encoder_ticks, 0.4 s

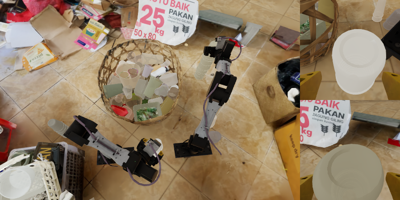R joints -27 135 109 0 -20 -9, 617 -464 349, 91 -7 -40, -8 -100 -1, 93. L joints -124 65 26 -40 -52 -71, 16 5 275, 59 -54 -60, -70 -71 -6, 81. Camera -168 29 1166, 47 -3 -88, -8 -100 -1
1743,3588,3289,2053,1819,1943,93,643,2783,2340,1598,1460,1238,81

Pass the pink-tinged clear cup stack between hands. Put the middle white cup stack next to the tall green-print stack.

1740,3481,3290,1949,1824,1944,94,592,2726,2506,1325,1458,1143,82
